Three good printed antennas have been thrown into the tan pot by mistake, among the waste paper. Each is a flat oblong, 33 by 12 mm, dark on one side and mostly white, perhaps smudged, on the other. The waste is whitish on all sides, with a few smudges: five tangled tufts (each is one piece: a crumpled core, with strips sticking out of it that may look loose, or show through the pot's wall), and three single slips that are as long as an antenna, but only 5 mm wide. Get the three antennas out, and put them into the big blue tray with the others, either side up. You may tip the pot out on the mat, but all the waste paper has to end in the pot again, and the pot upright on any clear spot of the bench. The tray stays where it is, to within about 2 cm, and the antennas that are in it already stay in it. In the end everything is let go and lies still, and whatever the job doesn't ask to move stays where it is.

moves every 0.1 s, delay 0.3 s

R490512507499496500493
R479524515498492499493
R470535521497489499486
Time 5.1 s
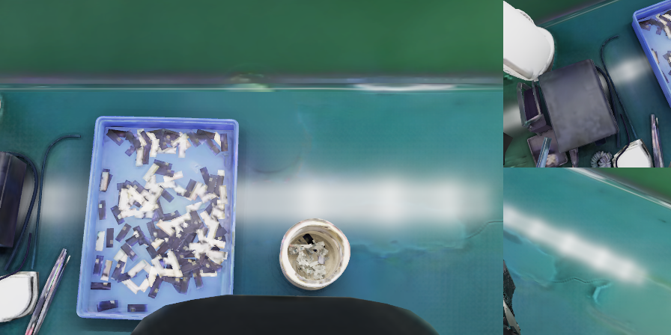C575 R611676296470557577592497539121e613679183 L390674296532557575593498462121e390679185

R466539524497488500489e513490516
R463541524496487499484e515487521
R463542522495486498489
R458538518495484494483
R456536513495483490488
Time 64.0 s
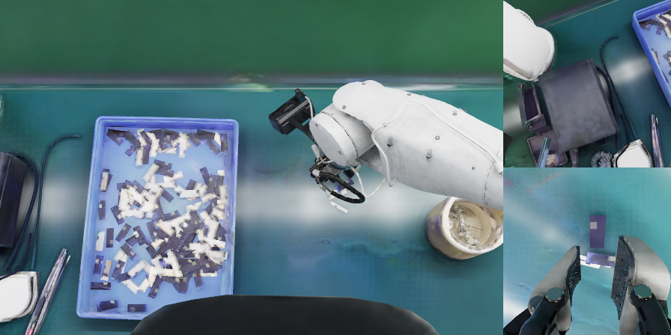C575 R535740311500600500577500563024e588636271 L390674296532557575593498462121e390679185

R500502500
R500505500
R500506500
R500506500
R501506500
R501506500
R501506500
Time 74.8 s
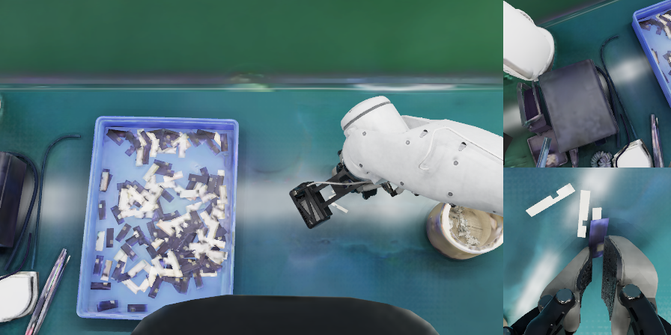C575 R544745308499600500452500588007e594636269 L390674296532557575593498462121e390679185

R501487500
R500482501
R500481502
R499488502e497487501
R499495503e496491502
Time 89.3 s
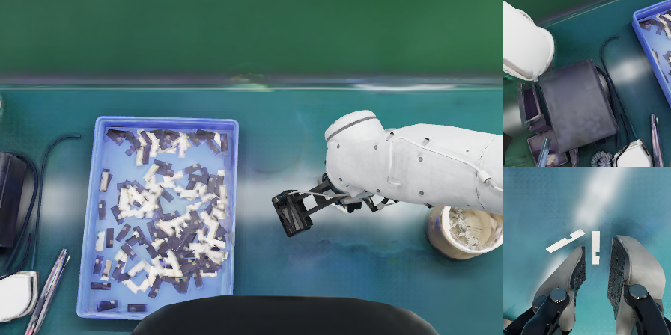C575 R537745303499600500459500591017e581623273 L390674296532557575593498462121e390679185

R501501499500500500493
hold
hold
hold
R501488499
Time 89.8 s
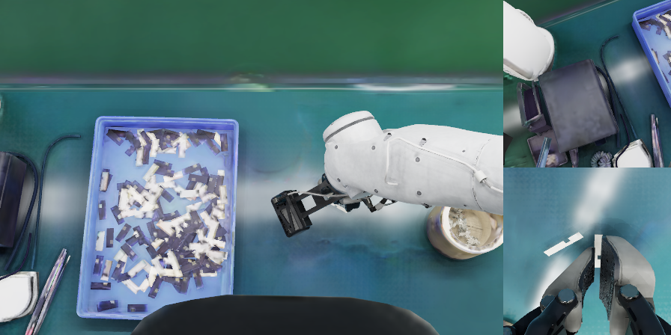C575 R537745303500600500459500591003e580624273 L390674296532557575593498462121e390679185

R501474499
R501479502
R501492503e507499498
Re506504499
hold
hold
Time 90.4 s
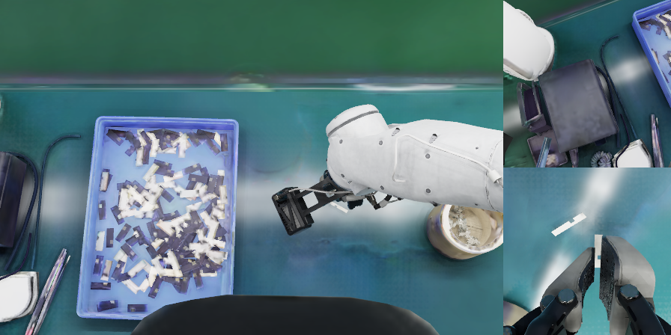C575 R537739303500600500459499591003e582619272 L390674296532557575593498462121e390679185

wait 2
R511487496500503500498
R521474493500506500498
R535465491500510500498
R545464488500512500498
R550464486501513500498e552484460
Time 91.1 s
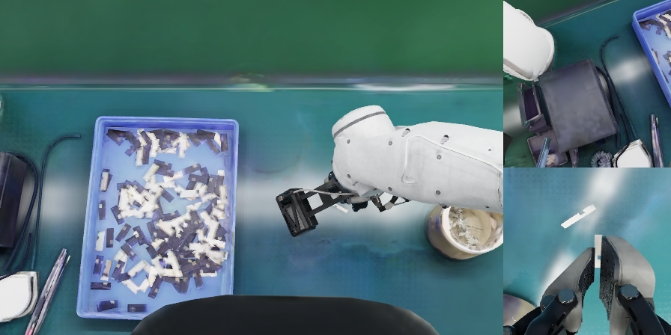C575 R540736302500600500461500592003e587618269 L390674296532557575593498462121e390679185

R549464486501513500498e552490455
R550472484501514501498
R553479485501515501498
R556490482500515501498
R555498483501515500498e539525447
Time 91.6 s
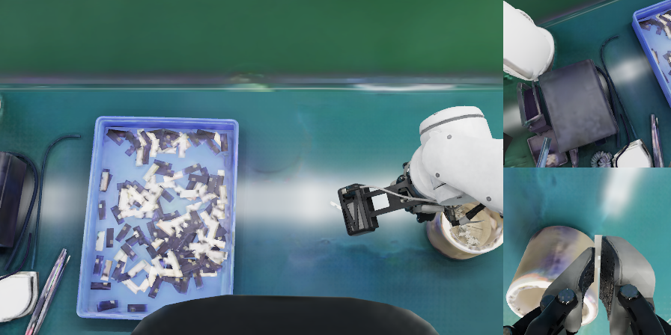C575 R564719294500600500482501598003e608610252 L390674296532557575593498462121e390679185

R536518489501511500498e525529471
R514533495500506502498
R504539496
R501538498
R499522499499500500515
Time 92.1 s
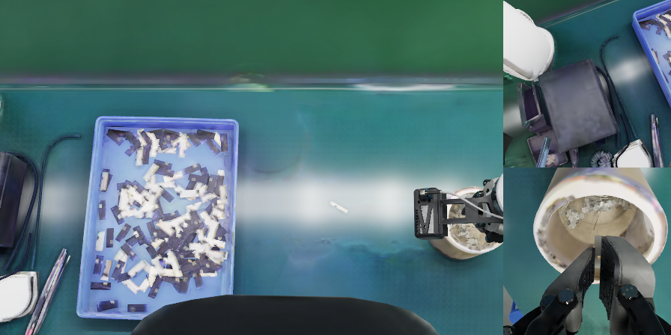C575 R587720287500600501504499600003e624616232 L390674296532557575593498462121e390679185

R500507498499500499515
R500500501501500500511e502504498
Re502504497
hold
hold
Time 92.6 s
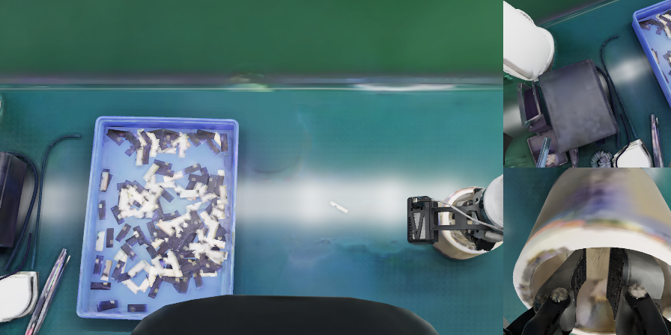C575 R588732287500600500505500600016e624620236 L390674296532557575593498462121e390679185

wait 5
R501484500
R502468500
R490459506501504500500
R478459508501507500500
R461476511501510499500e485485521
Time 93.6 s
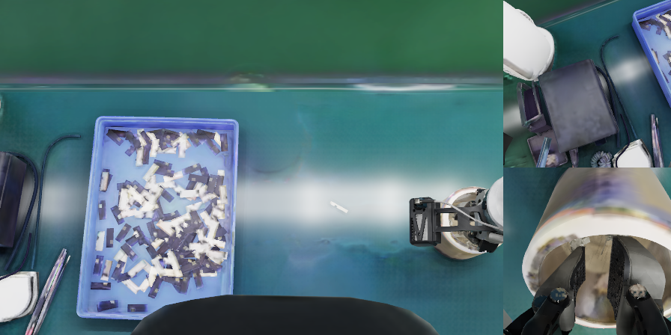C575 R588728286500600499505501600017e624620235 L390674296532557575593498462121e390679185

R450494513501513499500e477492537
R446511509499512500500
R449519509500512500500
R451526509500512500500
R452530507499511500500
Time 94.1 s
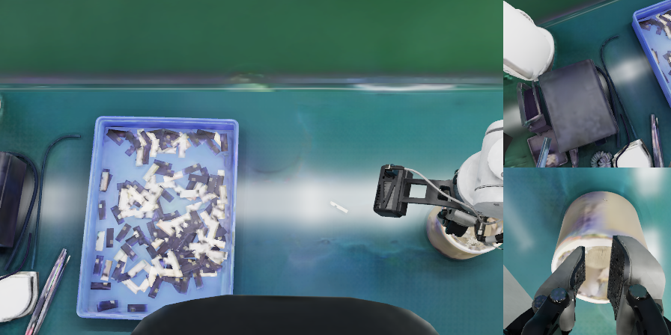C575 R571717290500600500524500597017e618614242 L390674296532557575593498462121e390679185

R454533507499510500500e467530537
R454534508499510500500e468536532
R465535504498507500500
R476535502499503500500
R490521501
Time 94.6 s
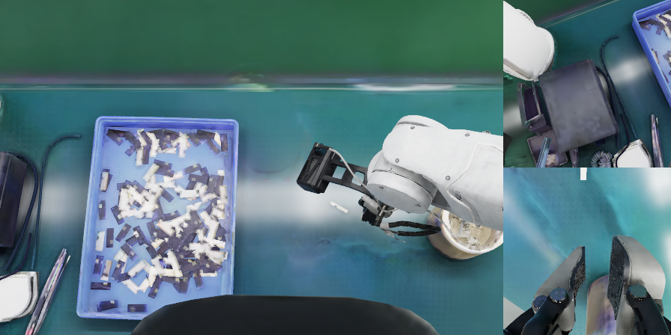C575 R549728295500600501543499590017e602619261 L390674296532557575593498462121e390679185

R497507499
hold
hold
hold
R500507501
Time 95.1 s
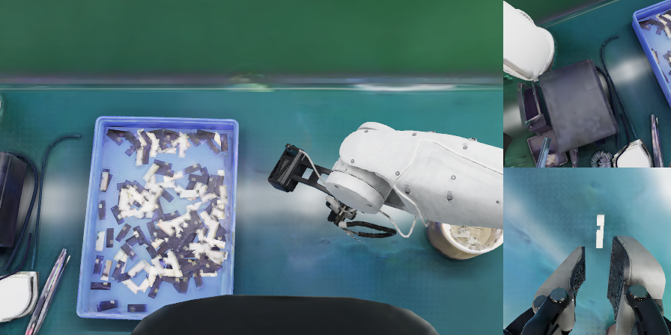C575 R538740296500600500550500587017e593629269 L390674296532557575593498462121e390679185

R499514502
R500513500
R501509499
R501506500
R501505500
R501503500500500500483
R501502500500500500483
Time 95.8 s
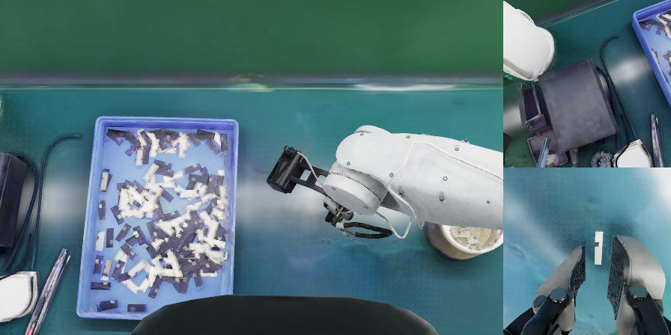C575 R538744297500600500550500587017e592632269 L390674296532557575593498462121e390679185

R501501499500500500493
hold
hold
hold
R501487500
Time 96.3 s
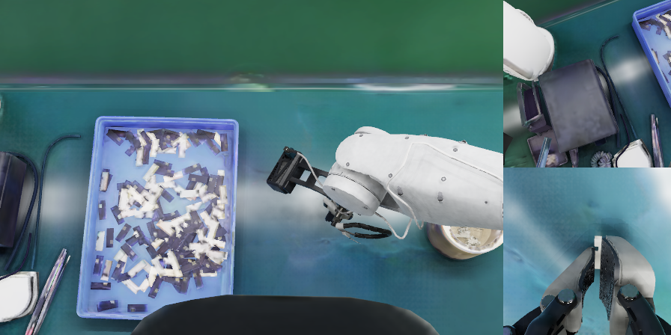C575 R538745297499600500550500587003e592632269 L390674296532557575593498462121e390679185

R501474500
R500479502
R499491502e505500498
Re503504499
hold
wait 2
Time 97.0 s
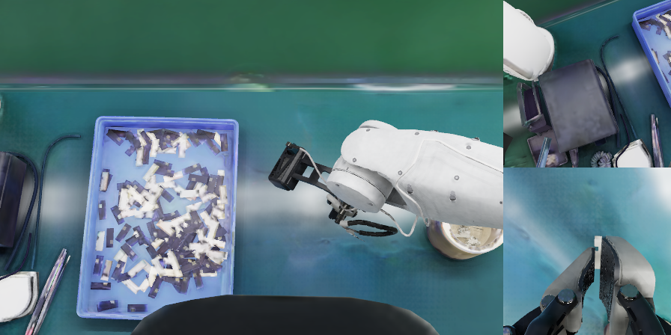C575 R539739297500600500550500587003e595629268 L390674296532557575593498462121e390679185

R509487498
R519474496
R534465496
R544463493
R549464493e546491457
R549465492e544499453
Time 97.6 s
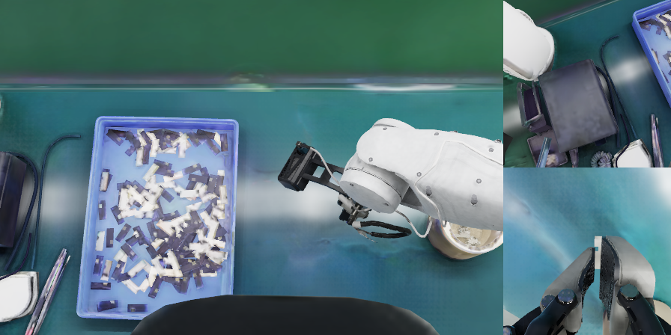C575 R544733295500600499549501587003e601626263 L390674296532557575593498462121e390679185

R551472491
R554479491
R556492490
R555501491
R536519493
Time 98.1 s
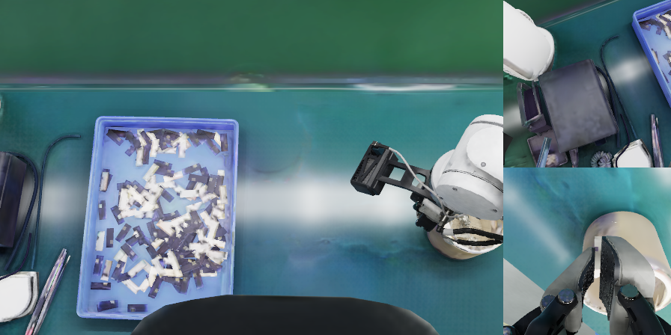C575 R569717290500600499549501587003e620623242 L390674296532557575593498462121e390679185

R517533498
R504538497
R501537497e496512513
R500522497499500499515e498511507
R500508497499500500515
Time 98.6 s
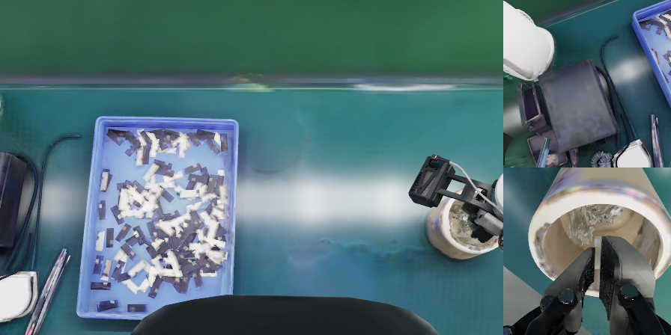C575 R587724287499600501550499587003e628629228 L390674296532557575593498462121e390679185

R500501500500500500511
hold
hold
hold
hold
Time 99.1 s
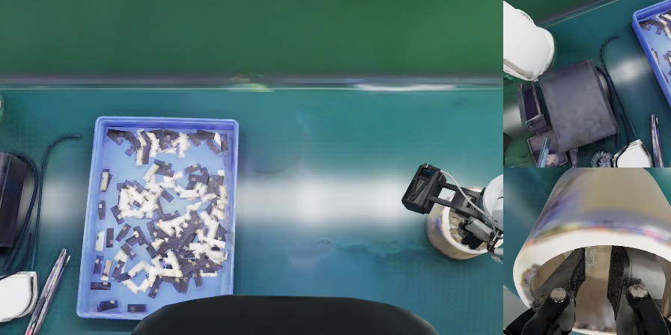C575 R587732286500600500550500587017e628631230 L390674296532557575593498462121e390679185

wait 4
R500485501
R500471500
R494457505501500501505
R490451507502500502505
R475460516504499504521
R462472521505500506519
R455480522505499507530
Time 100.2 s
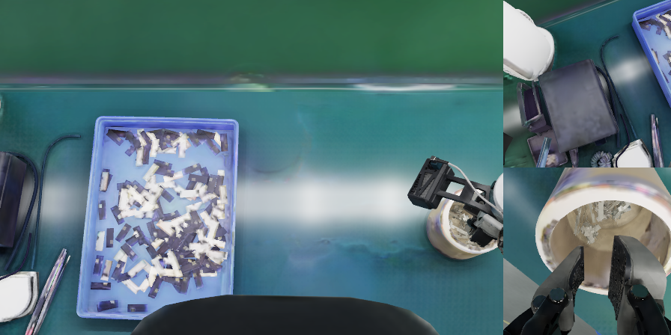C575 R586720286499600499550501586020e628630228 L390674296532557575593498462121e390679185

R455483523505499507520e489495524
R462487519503499506523e490498521
R467490514502499505514
R483495508502500503508
R495498502
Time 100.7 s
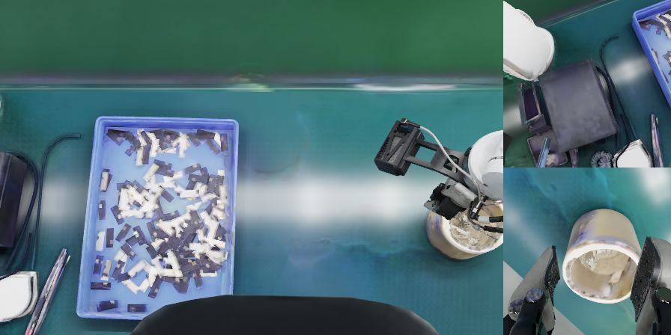C575 R567707297488599507550500587059e625625235 L390674296532557575593498462121e390679185

hold
hold
hold
hold
hold
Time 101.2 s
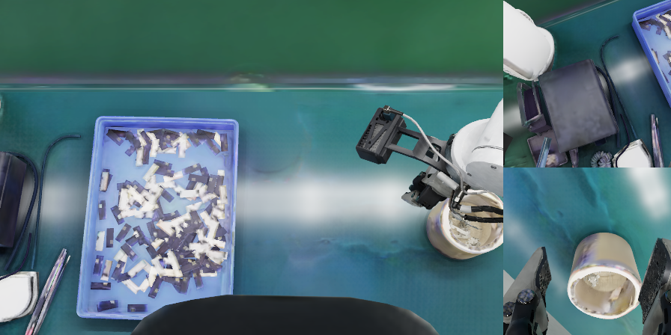C575 R561705300484598509550500587070e623625239 L390674296532557575593498462121e390679185

hold
hold
hold
hold
hold
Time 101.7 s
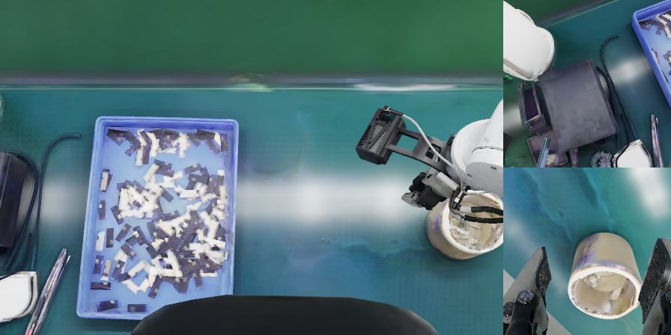C575 R561705300484598509550500587070e623625239 L390674296532557575593498462121e390679185

hold
hold
hold
hold
hold
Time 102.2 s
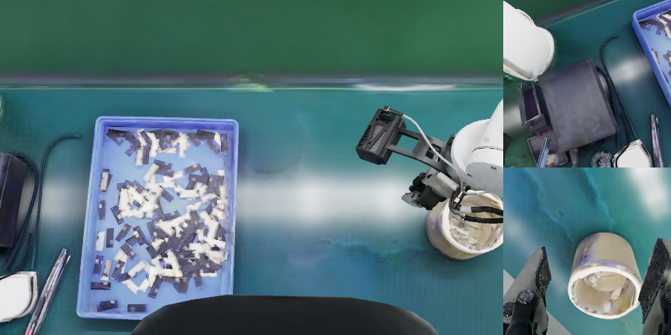C575 R561705300484598509550500587070e623625239 L390674296532557575593498462121e390679185

done
